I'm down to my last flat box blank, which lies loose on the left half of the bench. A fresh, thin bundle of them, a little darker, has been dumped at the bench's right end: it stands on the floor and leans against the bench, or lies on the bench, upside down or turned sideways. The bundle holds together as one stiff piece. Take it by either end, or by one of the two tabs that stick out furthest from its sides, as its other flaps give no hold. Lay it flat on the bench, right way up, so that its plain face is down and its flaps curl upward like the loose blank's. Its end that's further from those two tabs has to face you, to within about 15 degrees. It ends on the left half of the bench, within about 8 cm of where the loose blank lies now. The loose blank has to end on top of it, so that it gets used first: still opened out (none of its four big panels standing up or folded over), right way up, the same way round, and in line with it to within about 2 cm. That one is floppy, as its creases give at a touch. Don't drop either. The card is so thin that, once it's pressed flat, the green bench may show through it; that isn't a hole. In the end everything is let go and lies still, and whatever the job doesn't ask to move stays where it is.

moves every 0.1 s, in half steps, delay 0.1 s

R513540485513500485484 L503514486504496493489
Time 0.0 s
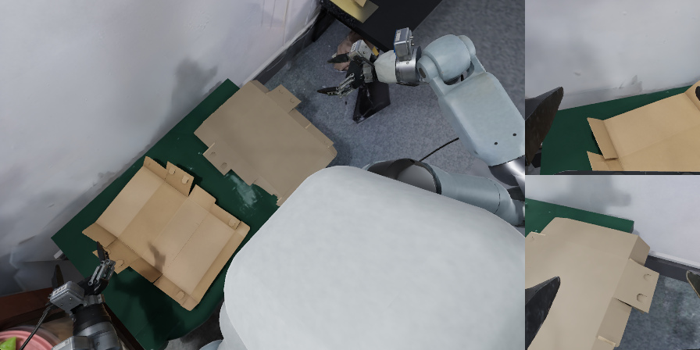C575 R544668370423558527534501594102e646637270 L391671250449528581584500554102e499679137

R526580472527498468485 L507528473509492483490
R527600454530496462474e501450421 L507538465510490479482e544474482
R525600451531496464482e498444426 L506538463509490480488e537462472
R525600448529496463473 L506544460507488482482
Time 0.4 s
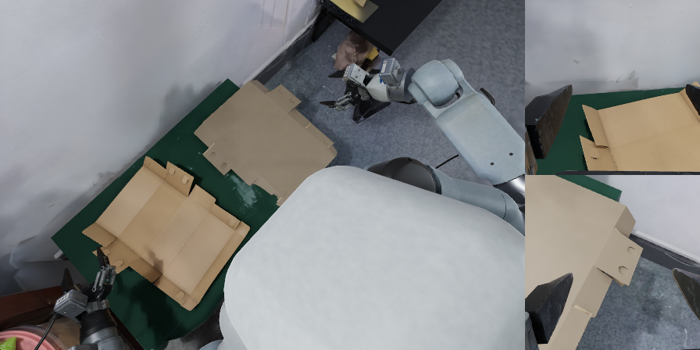C575 R551686366439568542530470591076e645632259 L393676245448529580580485558084e506677136

R519598445527496465481 L507540462509488480487
R516586442530494468476 L507538462509490480481e531466480
R513578434530490471484 L506538463509490480487e523454469
R508556425531488478490 L507544462506490480482
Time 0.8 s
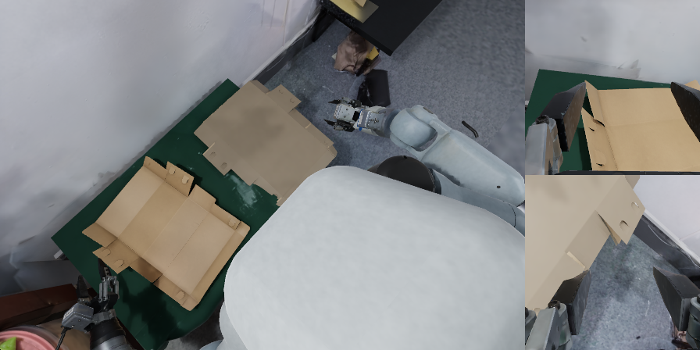C575 R557703357455569557515442580048e643623245 L394683238446530578573470562063e513672134

R504540418533484482500 L509542466509490480488
R502532411535482488500 L509542472510490482489e521468485
R505528408535480490500 L510546476507490482494e513462476
R514540403534482495500e478456466 L516554485504492482500
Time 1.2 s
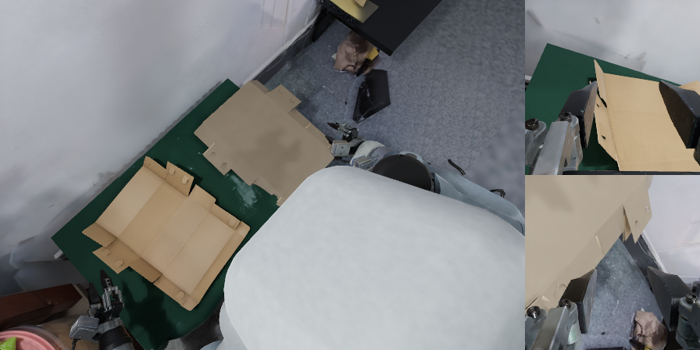C575 R557707342453554570497420560045e637614233 L396691232444532576564457564049e517667132

R518548404537480498500e494478494 L516550490507492482500
R521562396535478502500 L514548492509492483500e510482493
R522566397535476505500 L514548492509492483500e504478487
R524566407532480505500e518558527 L517552495506492483500
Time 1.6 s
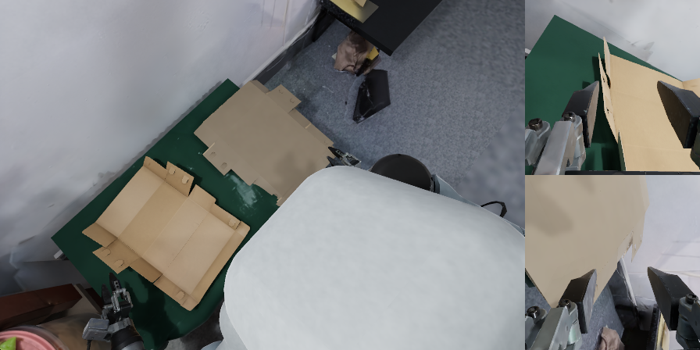C575 R559714324440531574490406532045e636615230 L398700230444534575554447565048e520664131

R523562415531480503500e525566545 L516550493507492485500
R513554425525480503500 L514544494509492486500e506492497
R516548439520486503500 L511540494507492487500e499490493
R510528470510492502500e505534520 L511528497503496492500
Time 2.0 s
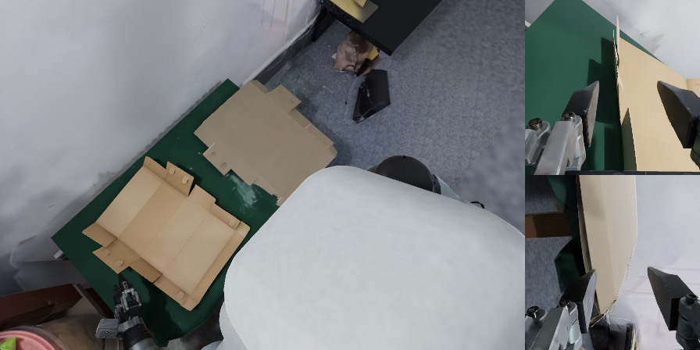C575 R561723309430514570491401511045e638625234 L401708229443535574545438565048e521663130

R507516490e508510520 L504512499
hold
hold
hold
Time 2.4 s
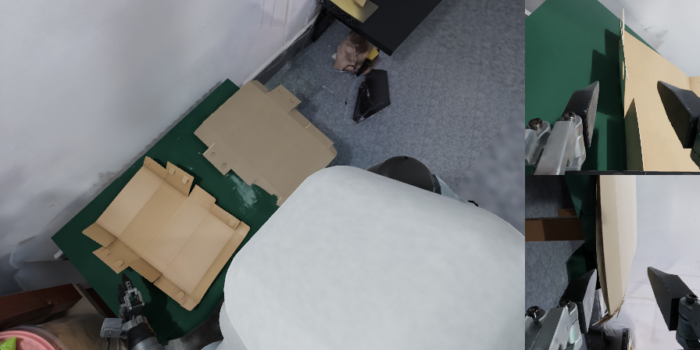C575 R562725308429514569490401510045e638630237 L401709229443536574544437564048e520663130

hold
R481514521503502500500 L486510522
R463526542 L473520544499502499500
R453522552e505552534 L468520553
R454514550503500500500e508542540 L470518549
R456504541 L474516539
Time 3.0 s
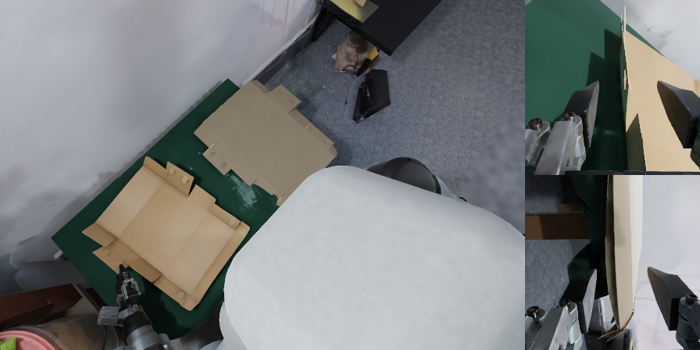C575 R555730317430514570489401509045e638636239 L396713237443537574544438565048e513669132

R460498534 L480514531
R477496520501500501460 L489508517500500500460
R490494507501500501460 L499504507500500500460
R499498501500500500466 L500500503500500500462
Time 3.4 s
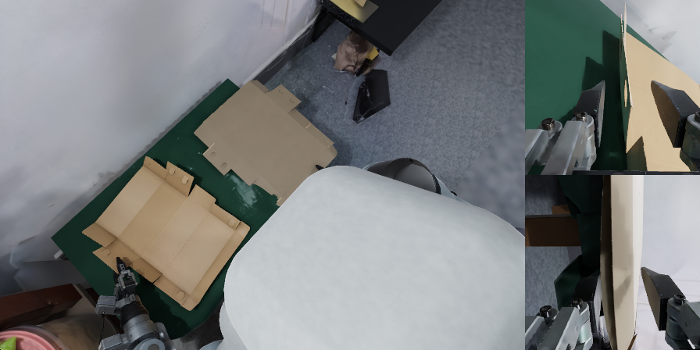C575 R550729321430513570490401508015e639640242 L393715241443537574544437565019e509674134

R499498501500500500486 L501500501500500500481
R500502500500500500486 L500500500500500500495e494496494
R500502500500500500486 Le494496494
hold
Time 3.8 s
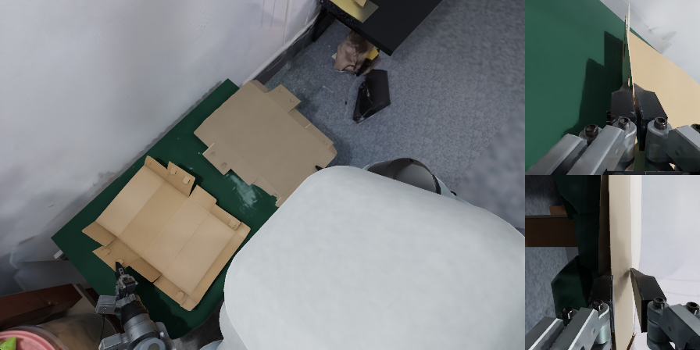C575 R550729321430512570490401508015e639640242 L393715241443537574544437565002e509674134

hold
hold
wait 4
R503482500501500504490 L500478503517500489498
R506462500504498507490 L500454503533500479498
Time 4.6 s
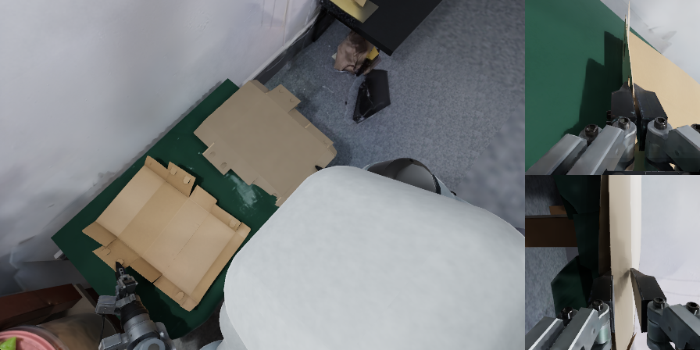C575 R550728321430512570491401508015e639639242 L394714242445535576541433561002e509673134

R507448501508498509490 L493444496538500476498
R507444504510500510490 L493444496540498475498e489490489
R506444503510500510488 L492440494538498473498e482482479
R506444503510500510489e508480511 L496436493536500473498
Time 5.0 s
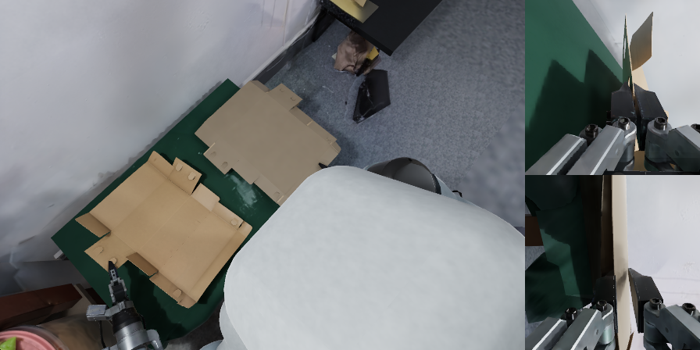C575 R552719322429503570497400502011e640636242 L393702242450522584526411538002e508672133

R503464503506500506490e508486514 L494426491537500475498
R496480501503500503491 L492420491538500476498e480472474
R496488501501500504491 L490414490534500478498e472456460
R496490501 L490416487528500480498
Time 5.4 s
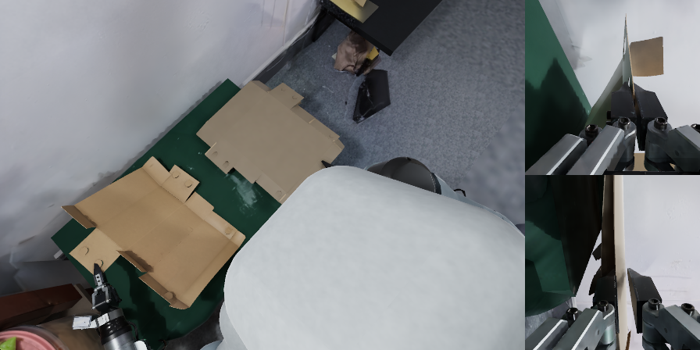C575 R553715322429501570499400500011e641634243 L392685241453507588507401512002e505668129

R496492501 L489404486520500486498
R497492500 L485396481513500493498e471440459
R497492500 L482386479e462422450
R499494501 L480392477
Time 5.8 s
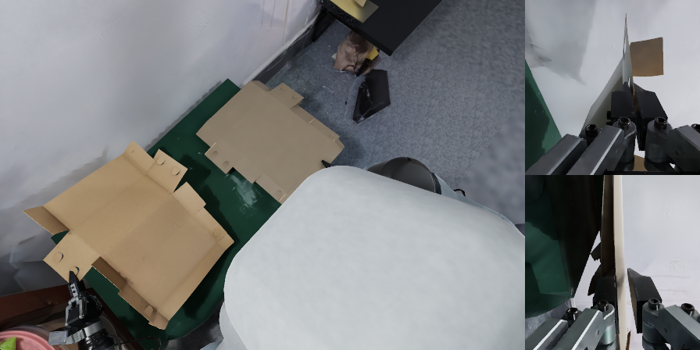C575 R553715322429500570500400500011e641635243 L389666237453500588499400500002e500659122

R499496501 L479390476
L479386476
L489428486e483460483
L497472494e492474489
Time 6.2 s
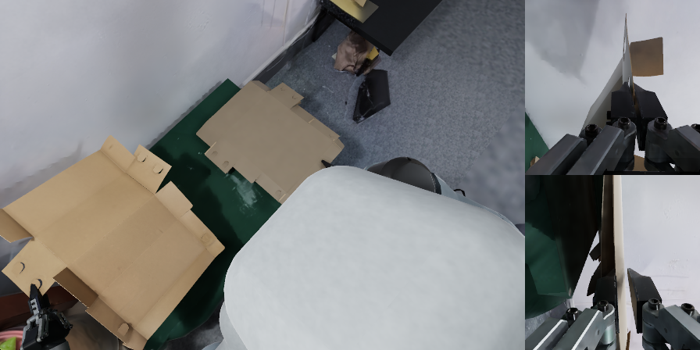C575 R552714322429499570500400499011e641635243 L385646233453500588500400501002e497650117

L500498500
L500496500
L500494500
L500496500
hold
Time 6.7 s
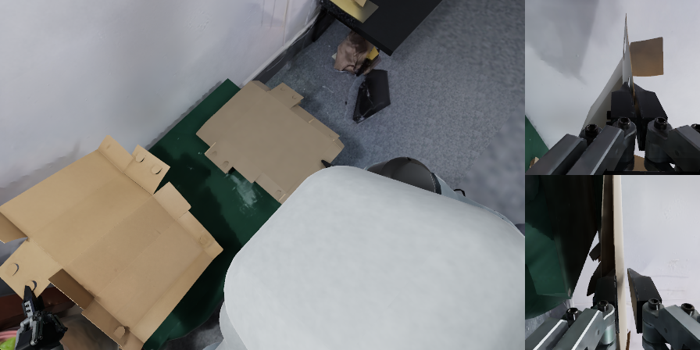C575 R552714322429499570500400499011e641635243 L385647233453501588500400501002e496648116

hold
hold
hold
R518484521490514510491
R536466543480528520491
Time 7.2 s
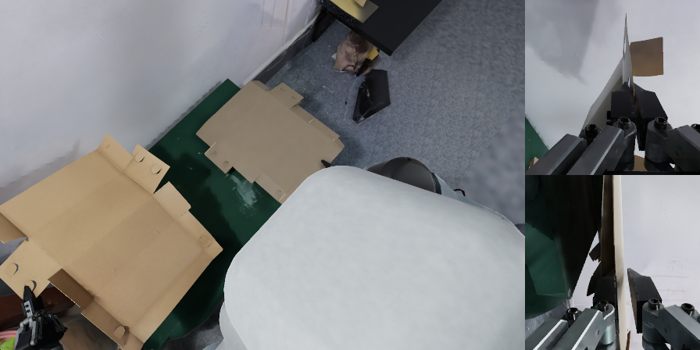C575 R554713324431499573503400502011e640633242 L385646233453501588501400501002e496648116

R545454554477534528491
R548450557477536531491
R546446561478538535491e501474493
R546444564480538539490e503474500
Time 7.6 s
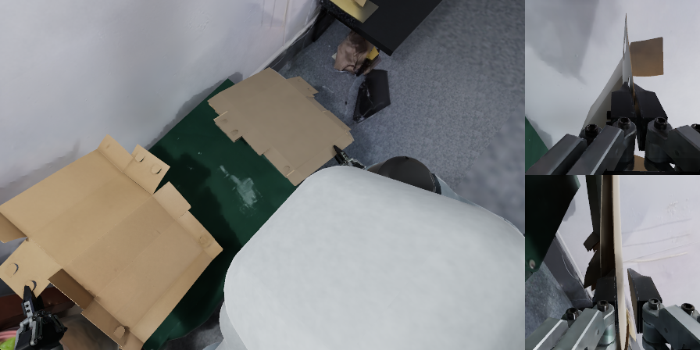C575 R565705336454502589527405516011e639629238 L385646233453501588501400501002e496648116

R542442568481536544490
R543442573481538546490
R542442577481536549490
R536444577483532554490e510492518
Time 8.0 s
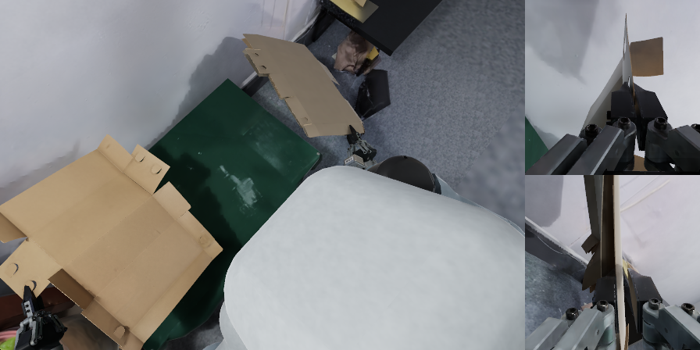C575 R575696350479506598561423518011e640626238 L385646233453501588501400501002e496648116

R526450575482526556490e517492534
R515456575484518558490
R504464567484510558490
R495468561485504556490
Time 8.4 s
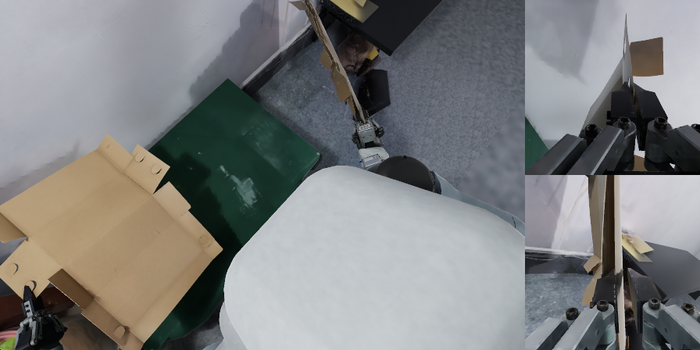C575 R580690365491515599590459514011e642623243 L385646233453501588501400501002e496648116

R488470545485496556491
R484470535487490558491
R484466518491488559491
R486470506492488561491e488480467
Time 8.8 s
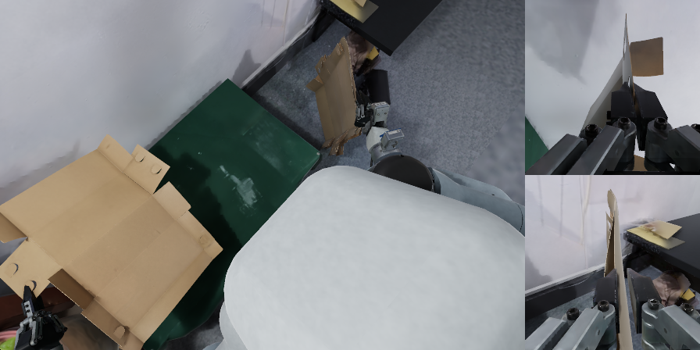C575 R577685371479520596598504520010e643617246 L385646233453501588501400501002e496648116

R492468491495490564491e477498439
R500464483495494566492
R502480470492494566500
R503490463489494566500e467522432
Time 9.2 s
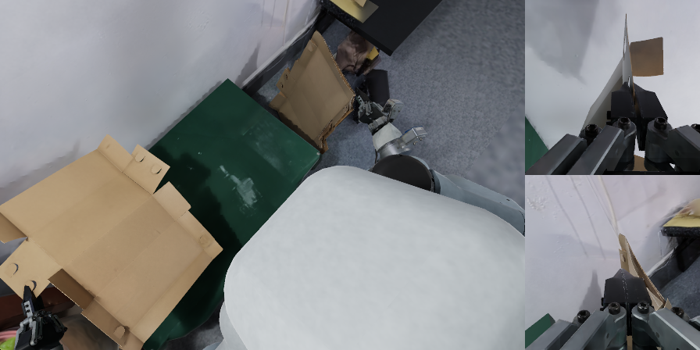C575 R574678368464510593582551526000e641615240 L385646233453501588501400501002e496648116

R500500500500500500500
R500500500500500500500
R487488493498494516500
R504506490497498508500
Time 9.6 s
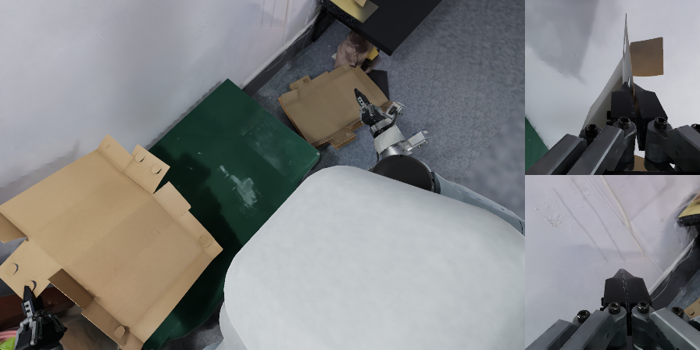C575 R572677366461508592574562526000e639616236 L385646233453501588501400501002e496648116

R507508499
R504506499
R504504499
R504504499
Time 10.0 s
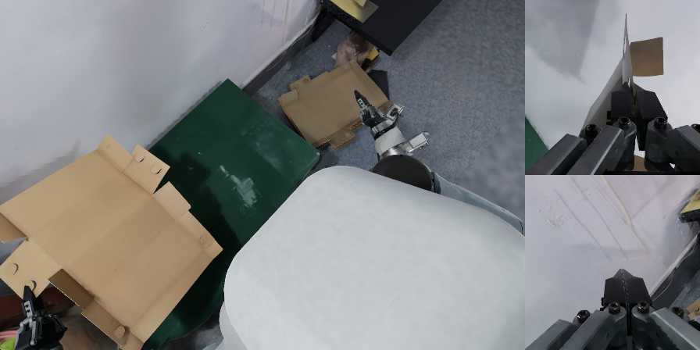C575 R573678366461508592574562526000e639616236 L385646233453501588501400501002e496648116

R504504499
hold
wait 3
R514544497491500506514
R530588496483500514513
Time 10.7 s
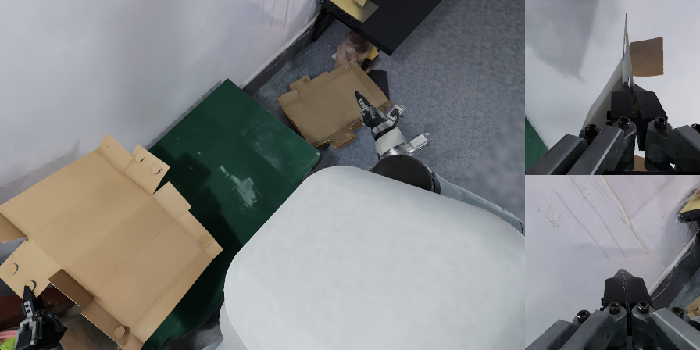C575 R574680365461509592573563525001e639618236 L385646233453501588501400501002e496648116

R541612496479502515526e503548509
R541612496480500514517e504548513
R541610496481500515524
R541612496481500515516
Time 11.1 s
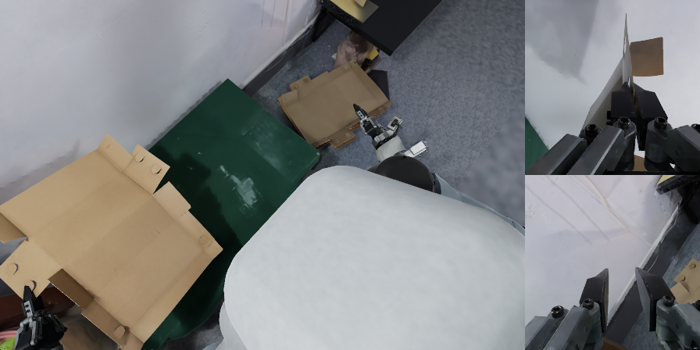C575 R582702364459517590565575515029e640626238 L385646233453501588501400501002e496648116

R540612495479500515515
R541612496479500515507
R541612496481500515500
R541612496481502515500
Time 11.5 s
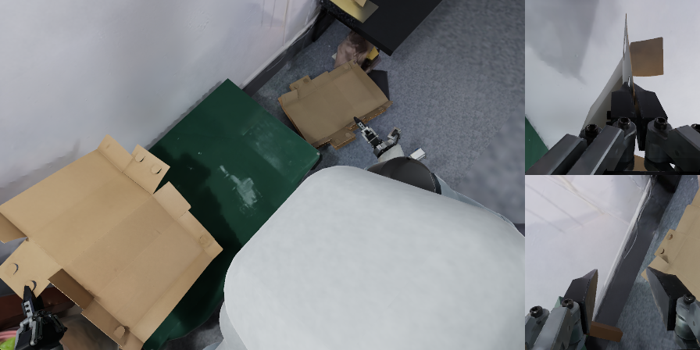C575 R589724363456525586555584504043e640636243 L385646233453501588501400501002e496648116

R541614496480502514500
R541612496480500514500
R542612498480500514500
R544612496480500514500
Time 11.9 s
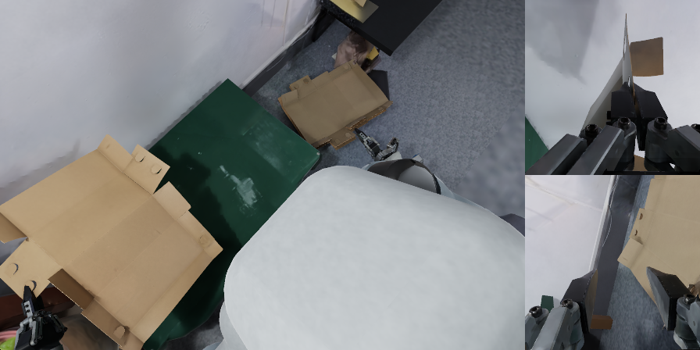C575 R596746361453532582545589491043e639647250 L385646233453501588501400501002e496648116

R542612498480500514500
R544612499480500514500
R541606499481500513500e471574542
R541600499483502511500e466574542
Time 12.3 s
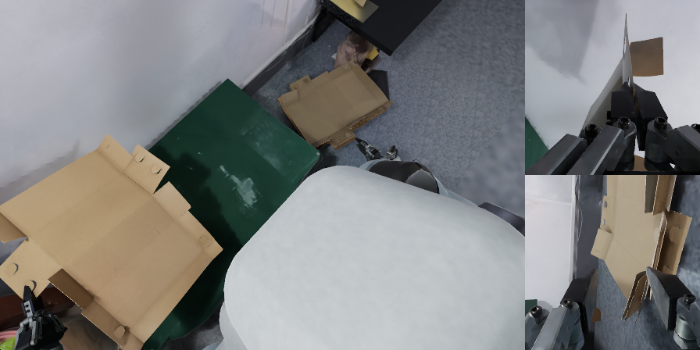C575 R603767360448537577534591479043e635660259 L385646233453501588501400501002e496648116

R534580500487502510500
R528568500489500508500
R517538503494500503500
R508516503
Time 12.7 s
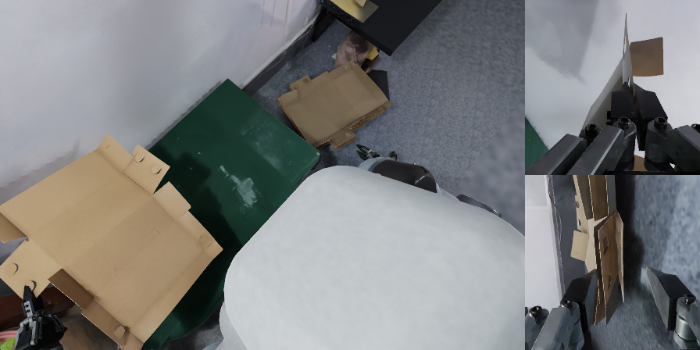C575 R608780360447540575528592471043e631669265 L385646233453501588501400501002e496648116

hold
hold
hold
R484504521500500500512
R470506541500498500512
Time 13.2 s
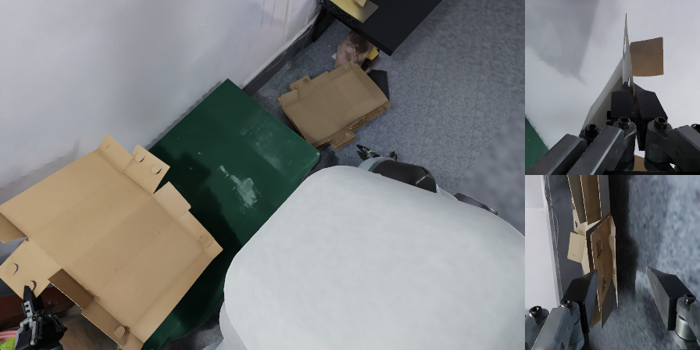C575 R608781360447541574529591471046e630671267 L385646233453501588501400501002e496648116

R460506553501498499514
R460508553501500499508
R463510548
R466512545
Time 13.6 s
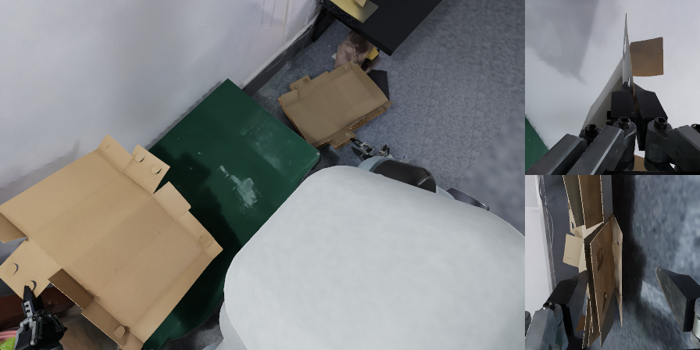C575 R601783370447541574530591471060e627674271 L385646233453501588501400501002e496648116

R476512535
R481512527
R491506514500500500460
R497502506500498500460
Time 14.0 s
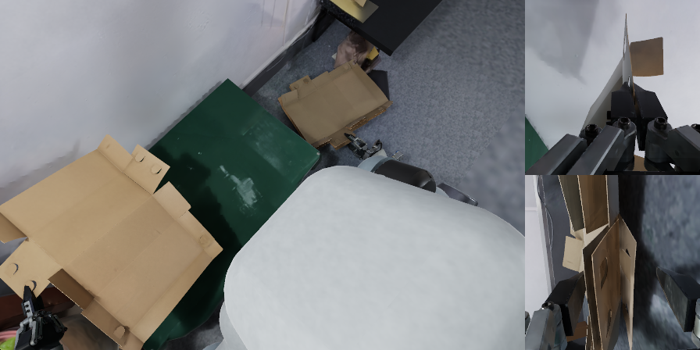C575 R597785375447540575530591472051e625677274 L385646233453501588501400501002e496648116

R501500501500498500460
R501500501500500500469
R499498501500500500481
R499498501500500500493
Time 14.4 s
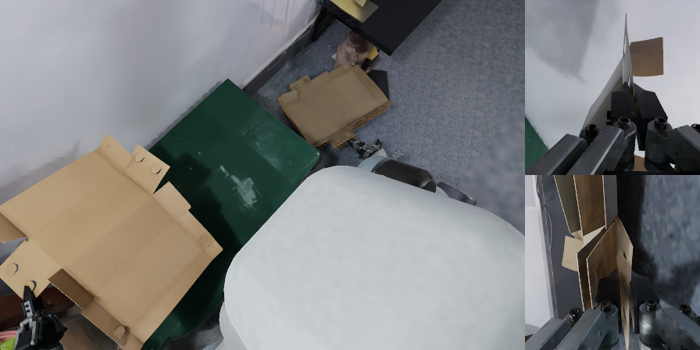C575 R597785375447540574530591472003e625678275 L385646233453501588501400501002e496648116

hold
hold
hold
R503484497501498504498
R506466494503494509498
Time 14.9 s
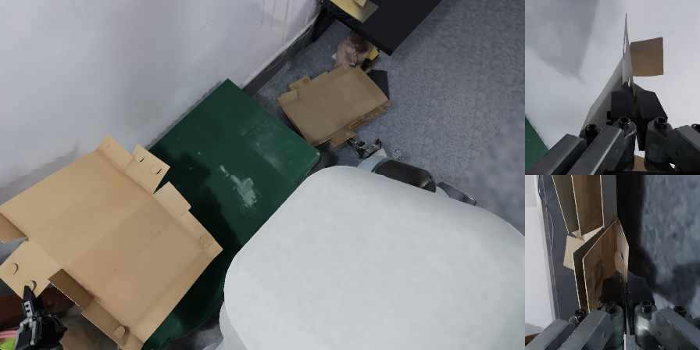C575 R597784375446540574529592472002e625677274 L385646233453501588501400501002e496648116

R507454490503492511499
R504446493504492513499
R499440493504490513499
R494438491503490514499
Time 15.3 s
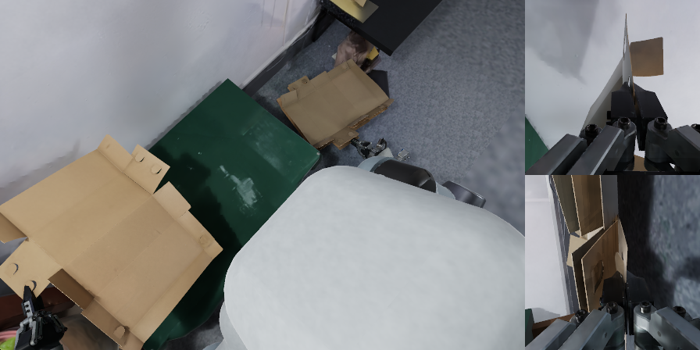C575 R598777372439536570524593474002e629672274 L385646233453501588501400501002e496648116

R493438487501490513499
R492438486500490514499
R494456494501494510499
R496476504e511484511
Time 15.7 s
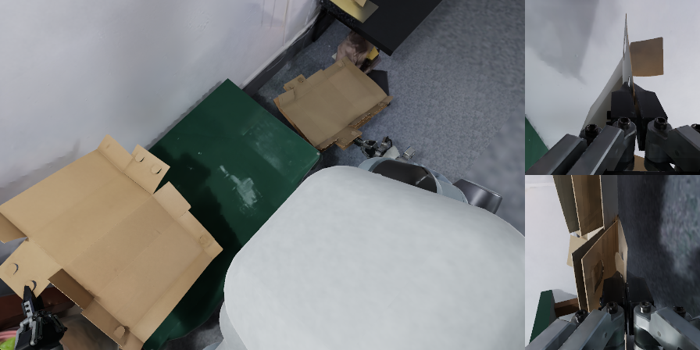C575 R597768368432532566520595474002e633667274 L385646233453501588501400501002e496648116

R496486507e506492511
R496490504
R497490503
R499490504
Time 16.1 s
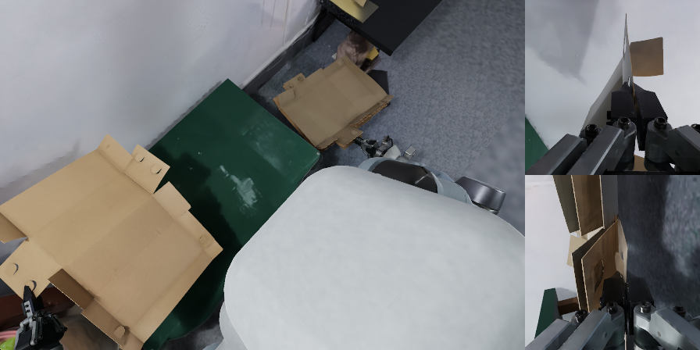C575 R597767369432531566519595475002e634666275 L385646233453501588501400501002e496648116

R499494504
R499496504
R500496503
hold
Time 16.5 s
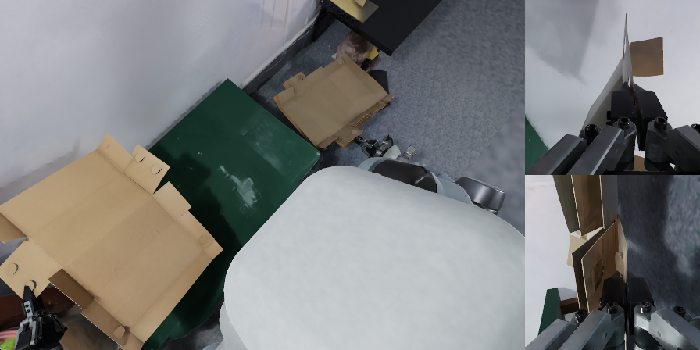C575 R597766369432531566519595475002e635664275 L385646233453501588501400501002e496648116

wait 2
R496458501500498500499
R494414503500496500499
R493388504501494499499
R490390501500494500499
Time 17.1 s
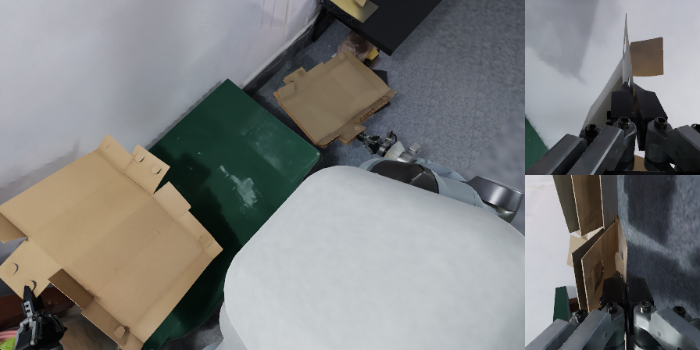C575 R596753370431531565519595475002e640654273 L385646233453501588501400501002e496648116

R487392498500494500499e538394505
R487392498e532390510
R482396496
R480398491
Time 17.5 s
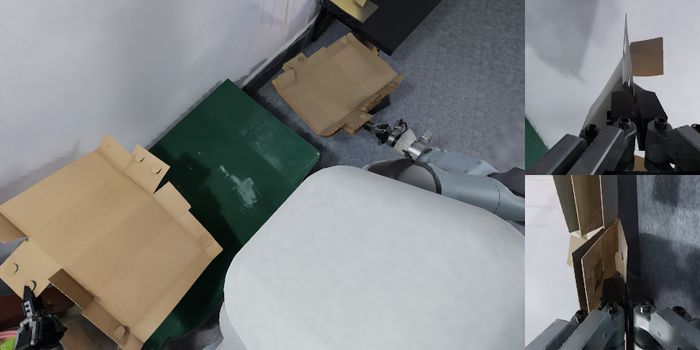C575 R594732371430531564519595476002e647634272 L385646233453501588501400501002e496648116

R470404487
R465412481e504416484
R447430466e500432477
R434446456
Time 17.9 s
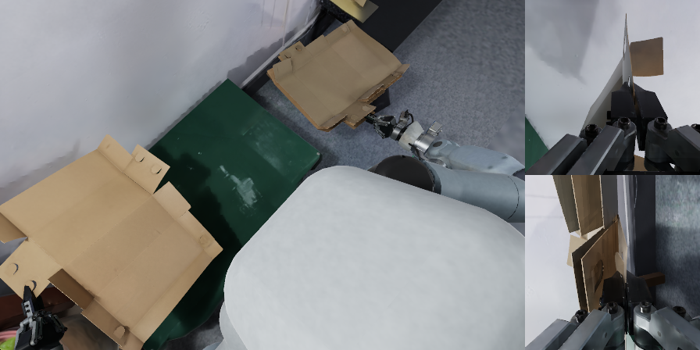C575 R588715368430531564520595476002e648619268 L385646233453501588501400501002e496648116

R420462441
R417472438
R412486430e488508433
R412496430e487522429
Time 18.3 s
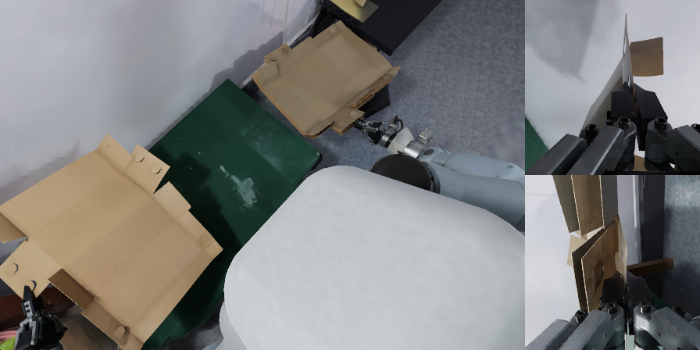C575 R572710355429532563521595476002e647614260 L385646233453501588501400501002e496648116

R412500433
R410506431
R412512424
R412514424
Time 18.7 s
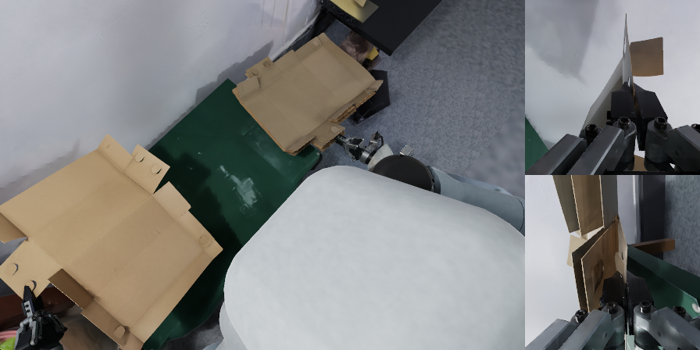C575 R556712342429531564521595476002e644618249 L385646233453501588501400501002e496648116

R410512426e482540453
R412512427e479542453
R413512428
R413512428
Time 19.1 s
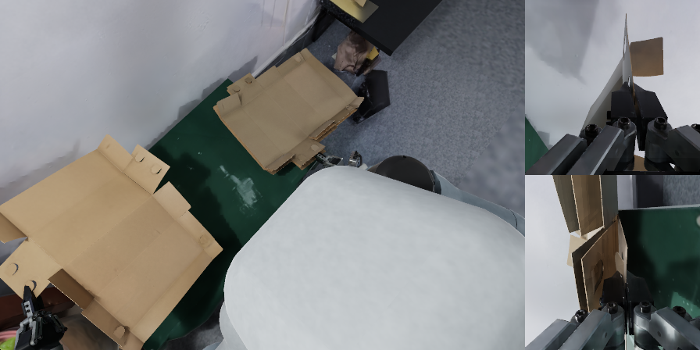C575 R539715327429531564521595477002e641626242 L385646233453501588501400501002e496648116

R419516434
R426518441
R447524457497498500499e493542504
R466532469e500534517
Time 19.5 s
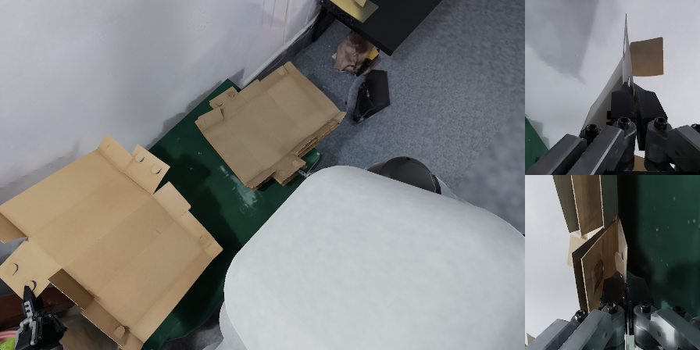C575 R525719316429531563520595476002e638634238 L385646233453501588501400501002e496648116

R483530483496498496514
R490526490494500494508
R497514497494500491514
R497508497493500493508e512496524
